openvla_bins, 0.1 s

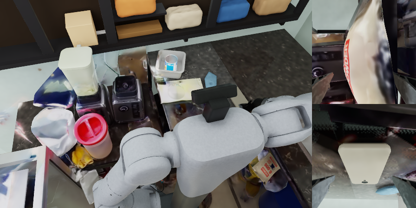R 462 -4 1079, -20 -10 97, -96 23 -17, 81. L -61 307 1179, -12 -61 78, 3 78 62, 82. Camera 1168, 0 -58 -81

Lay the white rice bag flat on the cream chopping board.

128 128 128 128 128 128 255 128 124 131 130 128 128 255
